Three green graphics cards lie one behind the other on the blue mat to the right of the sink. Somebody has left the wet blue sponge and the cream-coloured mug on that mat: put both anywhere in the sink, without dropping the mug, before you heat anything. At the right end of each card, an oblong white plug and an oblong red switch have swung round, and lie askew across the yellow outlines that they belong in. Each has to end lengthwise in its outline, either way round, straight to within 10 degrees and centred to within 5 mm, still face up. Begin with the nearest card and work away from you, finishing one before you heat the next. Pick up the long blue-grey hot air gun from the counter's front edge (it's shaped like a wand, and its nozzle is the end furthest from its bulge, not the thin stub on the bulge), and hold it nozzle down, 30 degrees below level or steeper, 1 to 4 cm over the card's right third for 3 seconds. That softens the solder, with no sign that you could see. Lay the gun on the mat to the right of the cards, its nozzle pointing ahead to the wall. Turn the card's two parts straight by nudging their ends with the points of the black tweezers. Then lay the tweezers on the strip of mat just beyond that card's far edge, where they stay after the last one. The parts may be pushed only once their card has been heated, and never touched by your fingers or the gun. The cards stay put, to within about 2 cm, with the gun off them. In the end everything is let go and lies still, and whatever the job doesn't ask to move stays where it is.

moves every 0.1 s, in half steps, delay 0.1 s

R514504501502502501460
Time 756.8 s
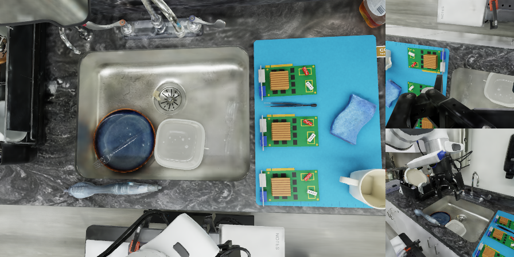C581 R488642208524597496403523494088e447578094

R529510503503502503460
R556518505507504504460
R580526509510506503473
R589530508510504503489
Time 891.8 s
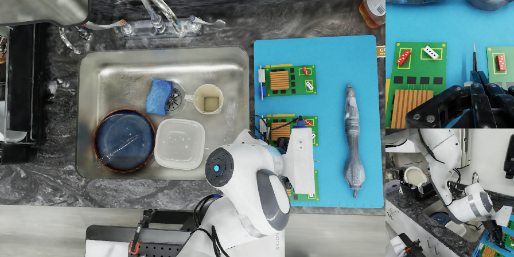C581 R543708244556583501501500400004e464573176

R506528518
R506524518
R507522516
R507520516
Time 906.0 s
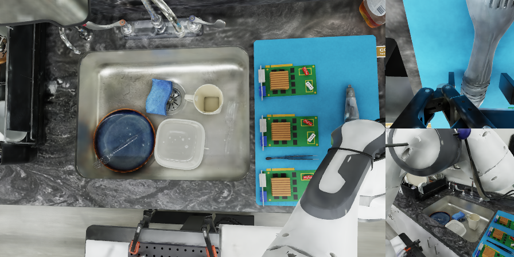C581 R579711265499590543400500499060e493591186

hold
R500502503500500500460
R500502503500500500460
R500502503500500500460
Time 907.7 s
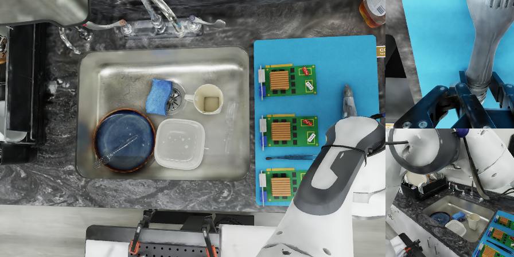C581 R577710265499593538400500498034e490590186

R451392449453504500490
R441406433453504500490
R439424424454504499490
R445446426460504498490
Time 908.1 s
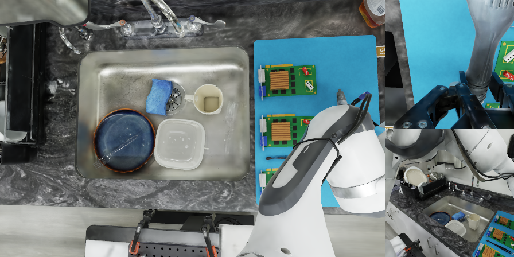C581 R569697260499599517400499498034e482584185

R446454421460506498490
R444454420460506498490
R450454425461506497490
R455456432466504498490
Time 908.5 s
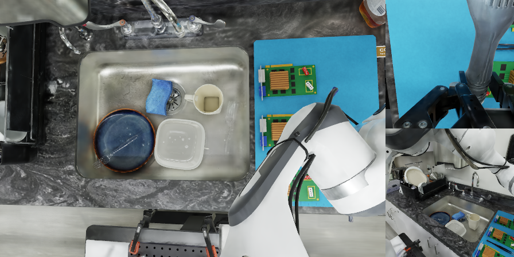C581 R560691252498600497400498498034e476580183

R463460438470504496490
R472466443473504496490
R479470447477504494490
R490474458484504494490
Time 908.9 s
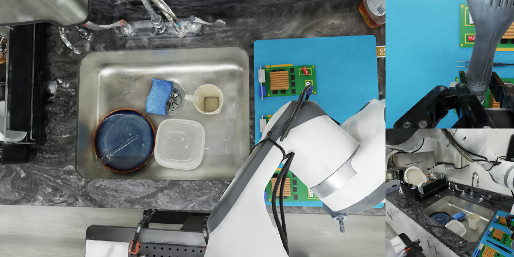C581 R553688246498599484400497498034e473578181

R495482462487504494490
R498486465487506494490
R500490466487506494490
R498490467488504493490
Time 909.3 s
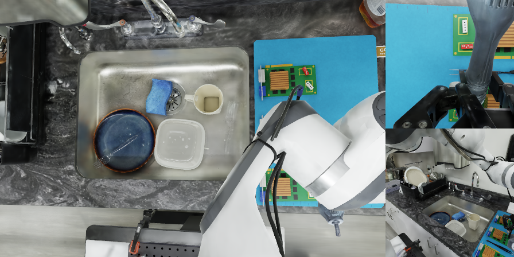C581 R550688243497598479400497498034e472577181

R504494473491504492490
R508496475492504494490
R512494479495504493490
R515492481495504493490
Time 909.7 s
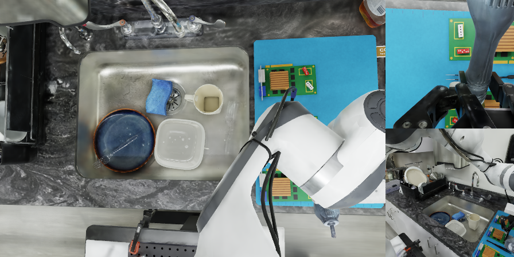C581 R548690242497597476400497499034e471577181

R517488483496504492490
R517486486496504492490
R517486486496504492490
R519486487496504492490
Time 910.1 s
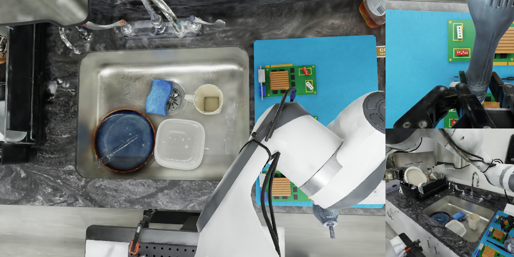C581 R548690241497597475400497499034e471577181

R515486489498502493490
R511488493
R504490498
R500494500
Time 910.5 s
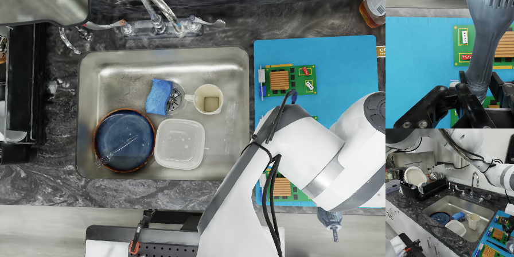C581 R550689240500597474400500500034e471577180

hold
hold
R498504499
R498504499
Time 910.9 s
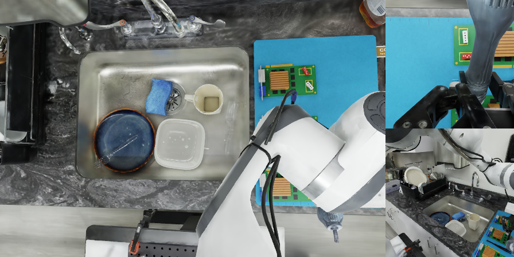C581 R550688240500597474400500500034e471576180

hold
hold
hold
hold
hold
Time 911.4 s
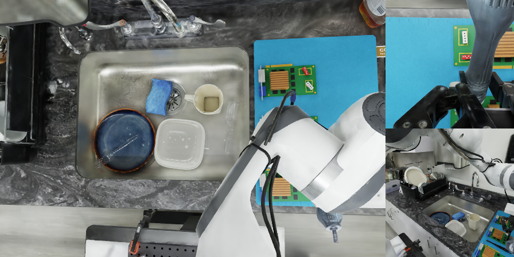C581 R550689240500597474400500500034e471576180

hold
hold
hold
hold
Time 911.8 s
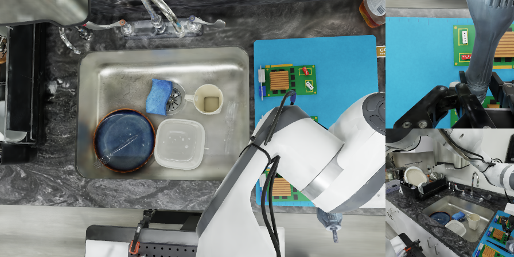C581 R550689240500597474400500500034e471576180

hold
hold
hold
hold
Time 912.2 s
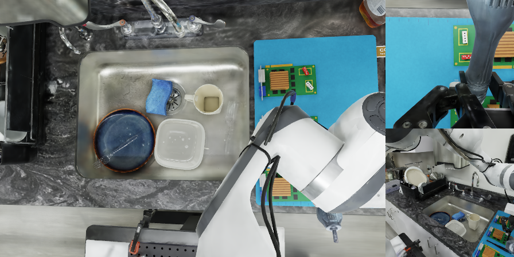C581 R550689240500597474400500500034e471576180

hold
hold
hold
hold
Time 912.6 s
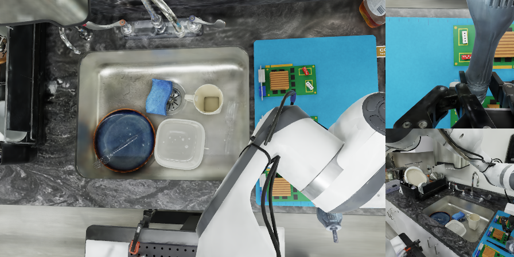C581 R550689240500597474400500500034e471576180

hold
hold
hold
hold
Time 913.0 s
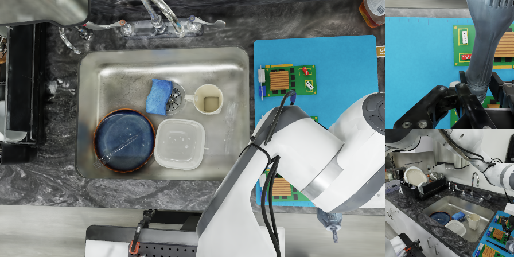C581 R550689240500597474400500500034e471576180

hold
hold
hold
hold
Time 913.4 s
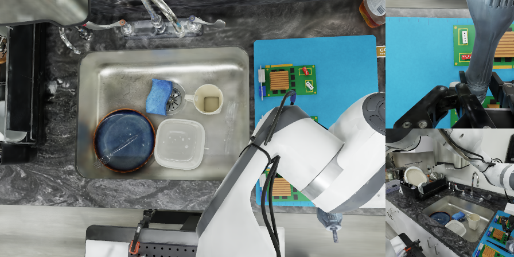C581 R550689240500597474400500500034e471576180

hold
hold
hold
hold
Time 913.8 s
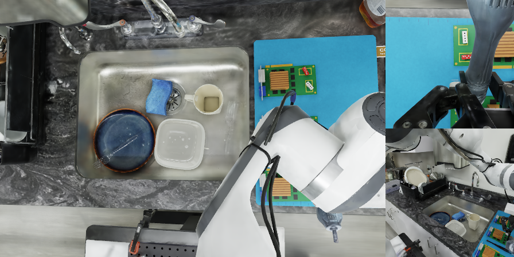C581 R550689240500597474400500500034e471576180

hold
hold
hold
hold
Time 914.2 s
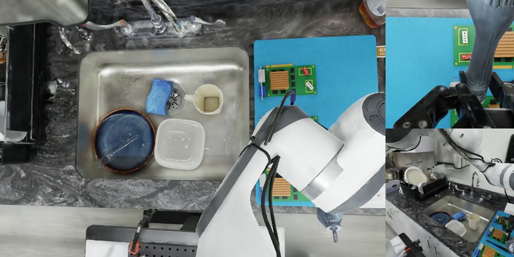C581 R550689240500597474400500500034e471576180

hold
R508498506504500501490
R514496511510500500490
R532494527523500501490
R546494538534500502490
R561502548546500504490
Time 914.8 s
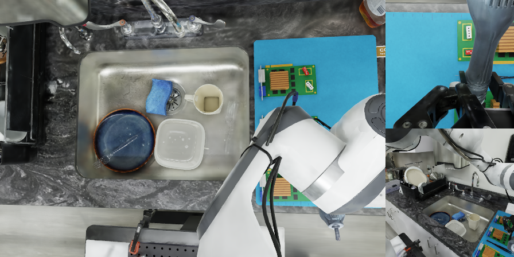C581 R553688242502598479400502500034e472576179

R570512553551500504490
R551514539539500503490
R549532538536500504490
R549548548539498503490
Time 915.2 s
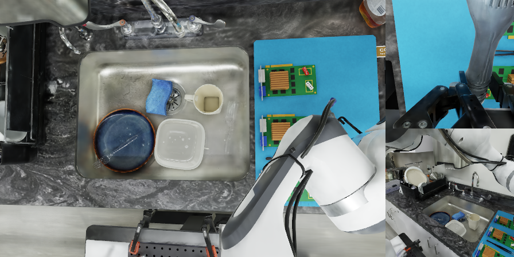C581 R562687249501600502400501501034e475577178

R546552548534498502490
R558564546536498501490
R566570549537500502490
R561564545533500501490
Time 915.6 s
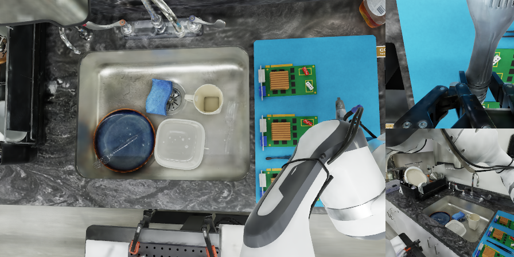C581 R567691255500598521400500501034e479578179

R559568541528500500490
R555566540526500500490
R548564539523500501490
R543558533517500501490
